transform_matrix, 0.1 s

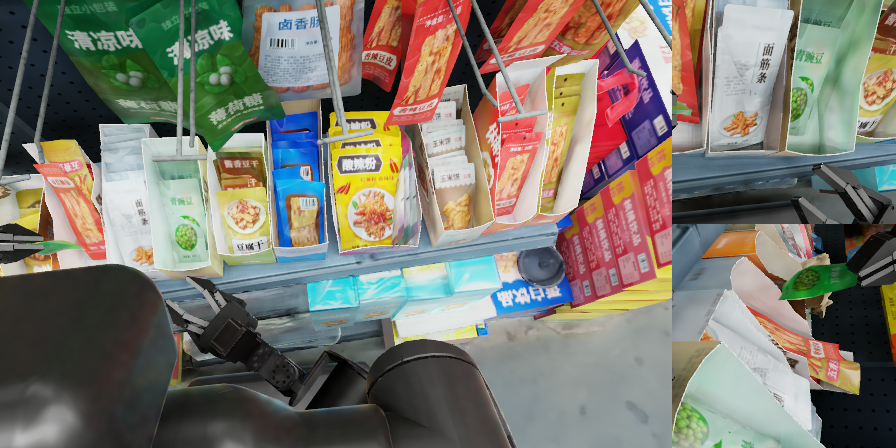R 222 65 62, 66 74 -9, 75 -67 0, 38. L 281 234 199, 22 -45 -86, -97 -2 -23, 5. Camera 63 -156 753, 35 -4 -94, -10 -100 1
right matrix: 0.060 0.745 0.664 0.222 0.065 -0.667 0.742 0.065 0.996 -0.002 -0.089 0.062; gripper: 0.038
left matrix: -0.091 -0.972 0.216 0.281 -0.891 -0.018 -0.454 0.234 0.445 -0.233 -0.864 0.199; gripper: 0.005

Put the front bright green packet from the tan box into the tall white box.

right matrix: 0.061 0.745 0.664 0.222 0.065 -0.667 0.742 0.065 0.996 -0.002 -0.089 0.062; gripper: 0.040
left matrix: -0.071 -0.982 0.174 0.279 -0.906 -0.010 -0.424 0.236 0.418 -0.188 -0.889 0.174; gripper: 0.000
